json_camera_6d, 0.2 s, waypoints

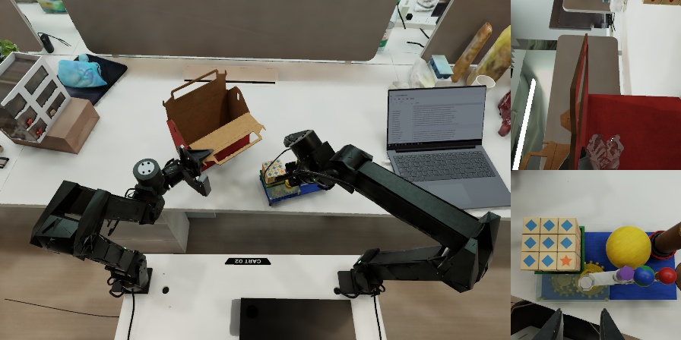R 114 4 820, -17 0 98, 96 -24 17, 26. L -130 -50 857, 77 -53 35, 0 54 84, 2. Camera 869, 2 -53 -85
{"right": {"position": [0.114, 0.004, 0.820], "rotation": [-0.238, -0.970, -0.045, 0.956, -0.242, 0.168], "gripper": 0.026}, "left": {"position": [-0.130, -0.050, 0.857], "rotation": [0.635, 0.649, -0.419, -0.001, 0.543, 0.839], "gripper": 0.002}}

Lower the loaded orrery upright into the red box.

{"right": {"position": [0.114, 0.004, 0.820], "rotation": [-0.239, -0.970, -0.044, 0.955, -0.243, 0.169], "gripper": 0.026}, "left": {"position": [-0.129, -0.052, 0.858], "rotation": [0.660, 0.652, -0.373, -0.012, 0.506, 0.863], "gripper": 0.000}}
